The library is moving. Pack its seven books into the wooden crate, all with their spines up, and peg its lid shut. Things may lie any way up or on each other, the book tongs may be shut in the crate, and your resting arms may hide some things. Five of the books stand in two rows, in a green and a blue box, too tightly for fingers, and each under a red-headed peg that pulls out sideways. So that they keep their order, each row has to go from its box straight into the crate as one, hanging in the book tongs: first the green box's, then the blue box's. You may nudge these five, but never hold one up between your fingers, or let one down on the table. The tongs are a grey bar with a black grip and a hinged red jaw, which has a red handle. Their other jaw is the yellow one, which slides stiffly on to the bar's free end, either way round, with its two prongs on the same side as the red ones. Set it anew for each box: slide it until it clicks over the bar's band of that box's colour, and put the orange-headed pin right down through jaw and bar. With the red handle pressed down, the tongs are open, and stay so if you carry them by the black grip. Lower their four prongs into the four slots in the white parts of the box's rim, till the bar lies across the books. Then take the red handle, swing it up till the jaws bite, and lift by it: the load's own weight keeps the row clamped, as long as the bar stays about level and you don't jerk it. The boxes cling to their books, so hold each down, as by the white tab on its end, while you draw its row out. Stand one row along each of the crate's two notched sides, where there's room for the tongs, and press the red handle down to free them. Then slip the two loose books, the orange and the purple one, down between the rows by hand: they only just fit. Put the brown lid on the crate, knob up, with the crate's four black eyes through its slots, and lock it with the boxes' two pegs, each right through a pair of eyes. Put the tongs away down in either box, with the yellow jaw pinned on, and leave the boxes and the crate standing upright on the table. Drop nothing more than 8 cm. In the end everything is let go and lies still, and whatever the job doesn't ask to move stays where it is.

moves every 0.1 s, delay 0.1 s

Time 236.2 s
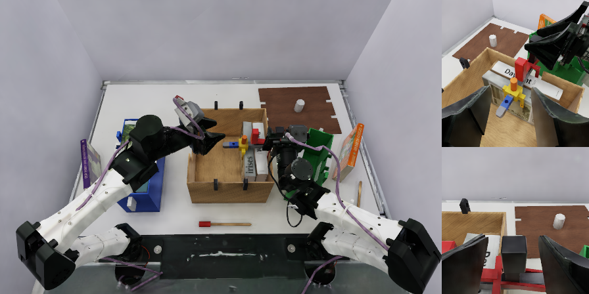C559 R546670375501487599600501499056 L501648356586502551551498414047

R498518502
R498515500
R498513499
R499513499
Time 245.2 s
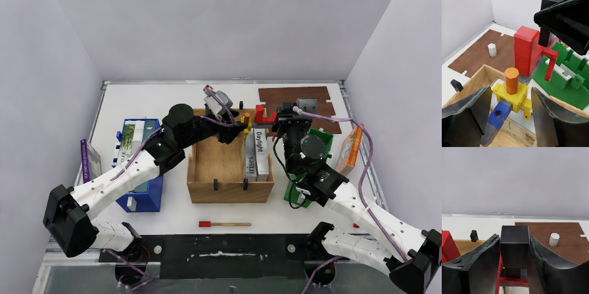C559 R545645375500487599600499500026 L518650367586502551551499414047

L508498504
L508498505
L508497504
L506497503502500499494
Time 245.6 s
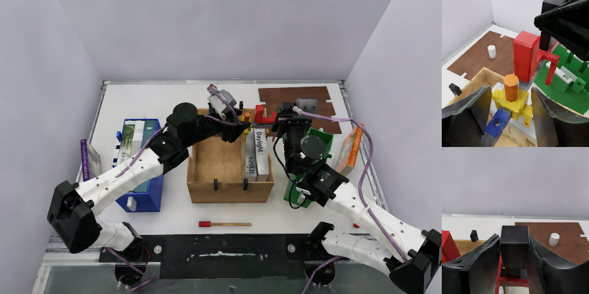C559 R545645375500487599600499500026 L520651368586502551551499414047

L503496501502500499494
L502495500
L501496500
L501497500
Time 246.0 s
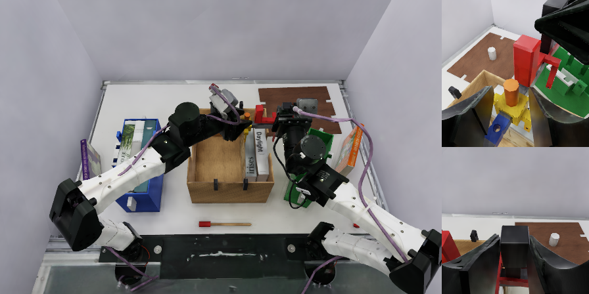C559 R545645375500487599600499500026 L521651369586501551551499414042

L501497500
L501498500500500500494
L501498500500500500494
L501498500500500500495
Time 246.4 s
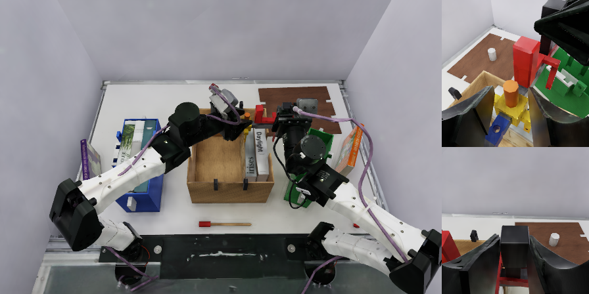C559 R545645375500487599600499500026 L521650369586500551551499414037

L500500500
hold
L500502500
L500502500500500500494
L500502500500500500494
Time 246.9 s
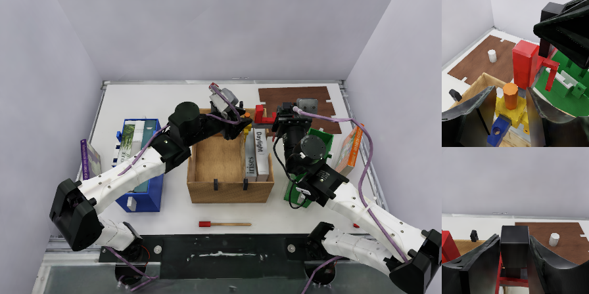C559 R545645375500487599600499500026 L521649369586500551551499414035

L500502500500500500495
hold
hold
L500502500
L500502500500500500470
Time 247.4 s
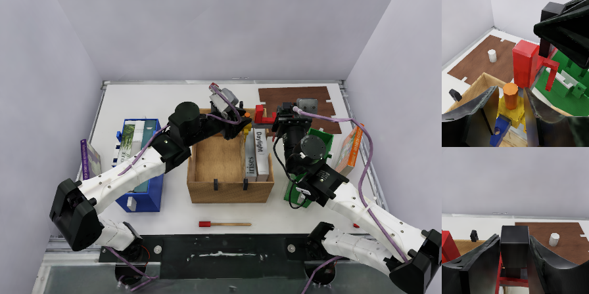C559 R545645375500487599600499500026 L521649369586500551551499414030

L500502500500500500470
L500502500499500500481
L499503500499500500486
L499503500499500500486
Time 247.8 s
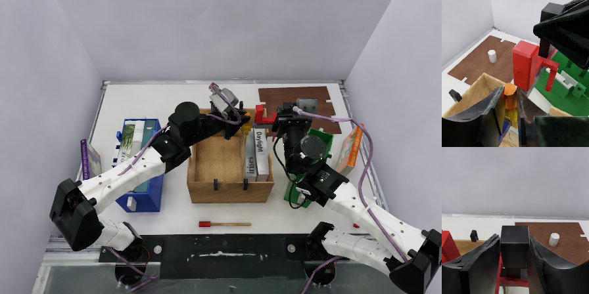C559 R545645375500487599600499500026 L521649369586499551551499414015

L499503500499500500486
L499502500
L499503500
L499503500
L499502500
L499502500
L499502500
hold
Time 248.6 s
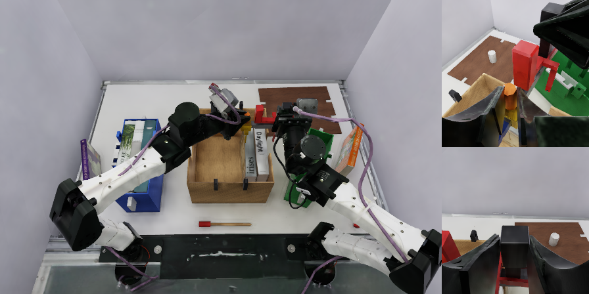C559 R545645375500487599600499500026 L521650369586499551551499414015

hold
L500502500
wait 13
L500499500
L500497500
L500494500
L500491500
L500487500
R501498500 L500483500
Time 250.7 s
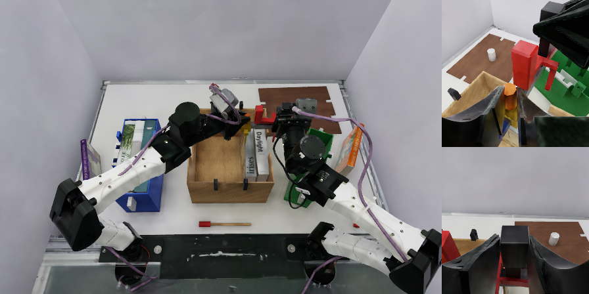C559 R545645375499488599600499501026 L521650369586501551551498414015

R501498499 L500479500
R501498499 L500475500
R502498499 L500472501503500497490
R503499500 L501469501504500497490
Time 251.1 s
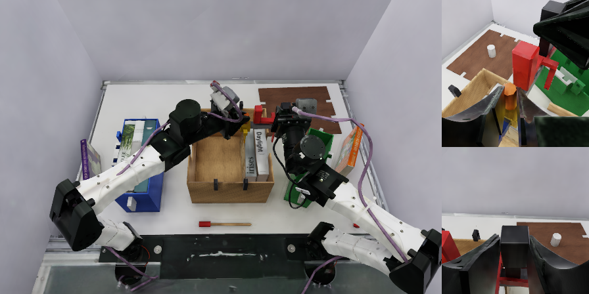C559 R544645375498487599600500502026 L521649369586504552552498414015

R503500500 L501466500504500496490
R502501500 L502463500505501496490
R502502500 L501465500505501495490
R502502500 L501470500505500495490
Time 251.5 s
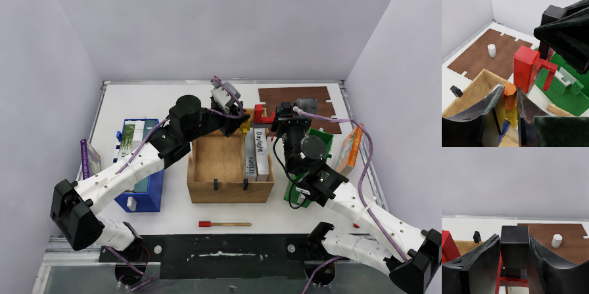C559 R544644375499487599600501501026 L521645369585504552552498415015

R501502500 L501478500504501496490
L501480499504501496490
L501480500504501496490
L502480499504501496490
L501481499504501496490
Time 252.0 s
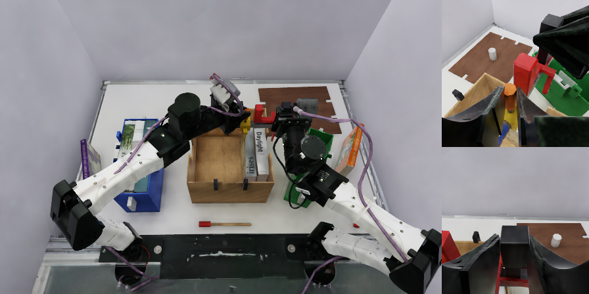C559 R545645375499487599600500501026 L521644369586503552552498414015

L501485500503501497490
L501491500502500498490
L501494499
L501496500
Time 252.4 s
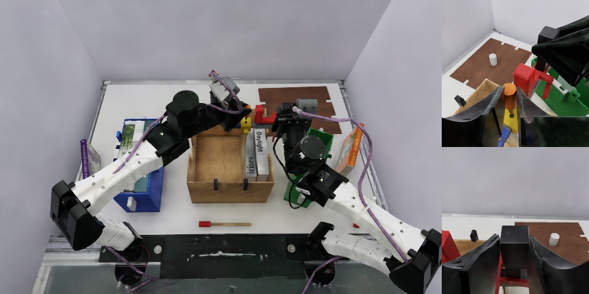C559 R545645375500487599600499500026 L521641369586501551551498414015

L500497501
L500498501
hold
hold
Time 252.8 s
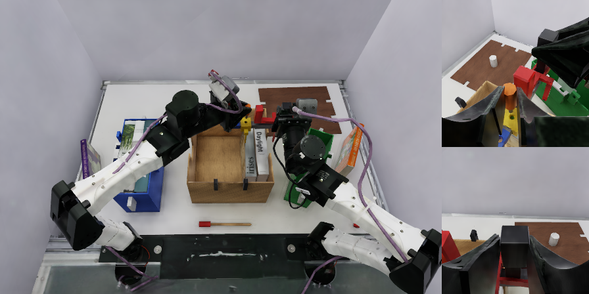C559 R545645375500487599600499500026 L521640369586500551551499414015

hold
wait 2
L497502495500501503490
L495503489500501506490
L494504483500502509490
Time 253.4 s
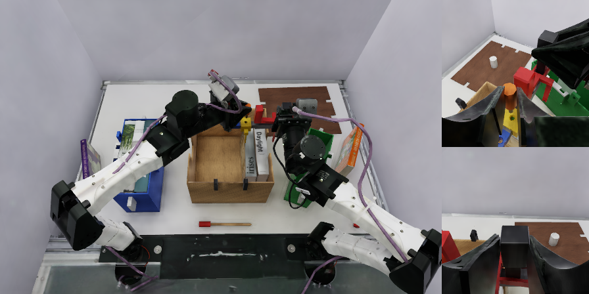C559 R545645375500487599600499500026 L521640369586500551551499414015

L492504478500503511490
L490502475500503512490
L488501475501503512490
L488504476501503512490
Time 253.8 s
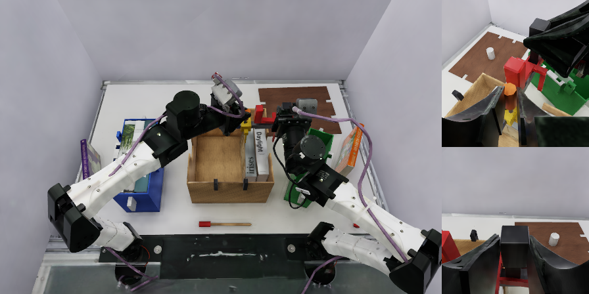C559 R545645375500487599600499500026 L520641364587508549549502413015

L488508476500503513490
L489511477500503514490
L489511477500503514490
L488512477500504514490
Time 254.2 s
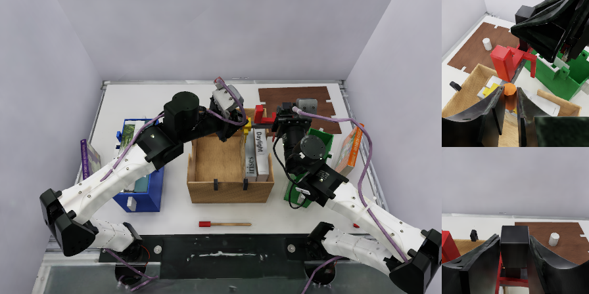C559 R545645375500487599600499500026 L519642358587516546546506411015

L486513476500504515490
L481517471501505517490
L478521466501506520490
L472527462501507522490
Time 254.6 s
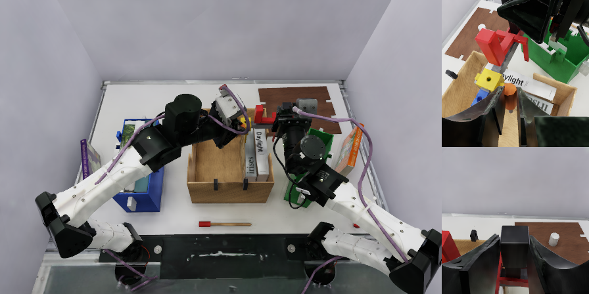C559 R545645375500487599600499500026 L516646352586527543541511410015

L468531462501507524490
L466532465501507523490
L464535466500507523490
L462538466499507524490
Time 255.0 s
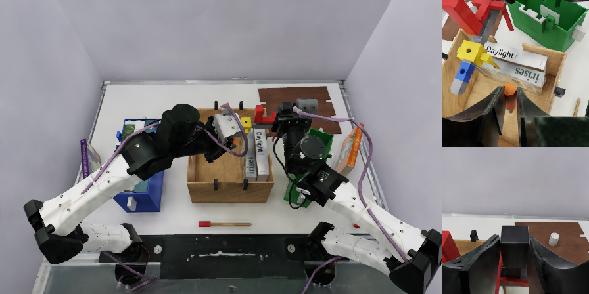C559 R545645375500487599600499500026 L510651342583541538533518407015

L463541467498508524490
L462546466497508525490
L461550466497509526490
L461551467496509526490
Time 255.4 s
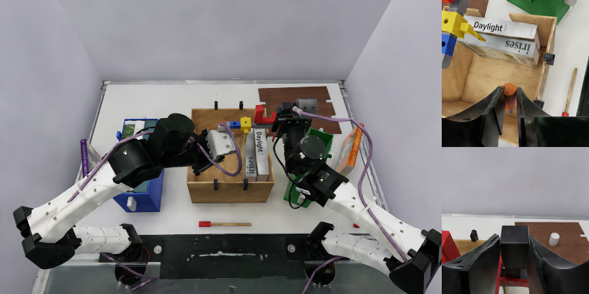C559 R545645375500487599600499500026 L502657334578554532523523406015

L460550467496510526490
L460550468496510527490
L462547470496510525490
L461549471496510526490
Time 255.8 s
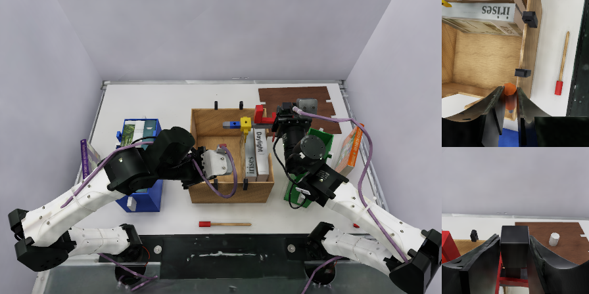C559 R545645375500487599600499500026 L494666326569568525511524404015

L460551473497511527490
L463547476497510525490
L462549478497511525490
L462549480498511525490
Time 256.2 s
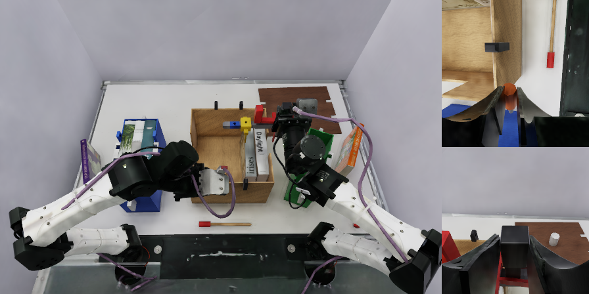C559 R545645375500487599600499500026 L487676320557580518499523403015

L463547482498511523490
L463548482498512524490
L463549484498512524490
L465546485498512523490
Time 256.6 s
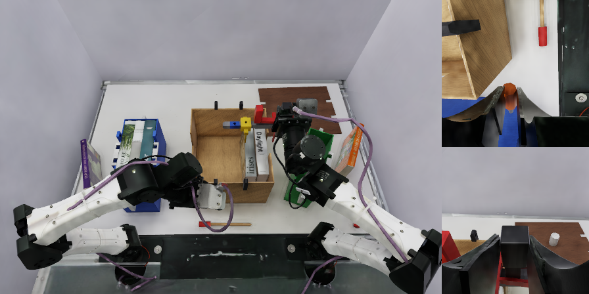C559 R545645375500487599600499500026 L480688317545589513487521403015

L465549486497512524490
L465549488497513524490
L466550489497512524490
L466552489496514524490
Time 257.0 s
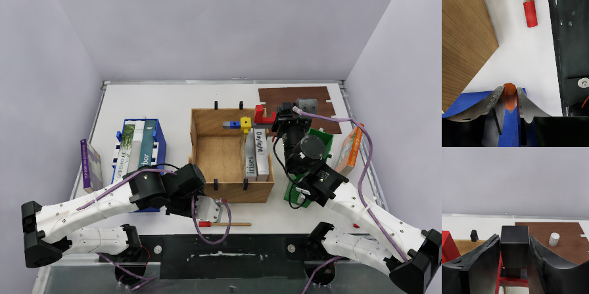C559 R545645375500487599600499500026 L474700315530595508475516405015

L467551490496514523490
L469548491497514521490
L470548492497514520490
L473544492497513518490
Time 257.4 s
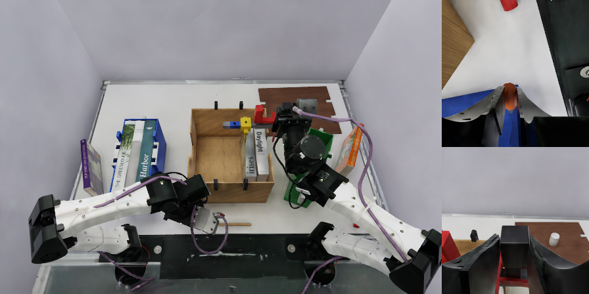C559 R545645375500487599600499500026 L468713313514599504463509407015

L475541493497511516490
L478533494497509514490
L480528494497507511490
L482524494498506509490
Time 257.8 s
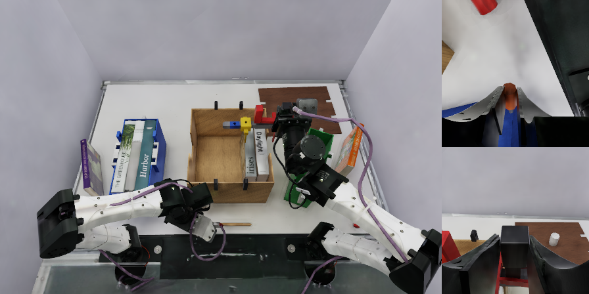C559 R545645375500487599600499500026 L466722313506600502457505410015

L481523493498505508490
L480521492497504509490
L480519492497504509490
L480515491497504509490
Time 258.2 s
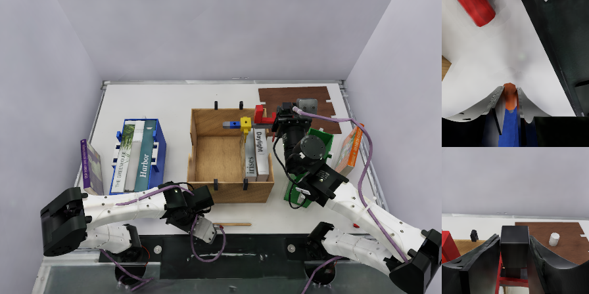C559 R545645375500487599600499500026 L467727314507600503456505410015

L479514491497503509490
L478514491497503509490
L477516491497503509490
L476516490497503510490
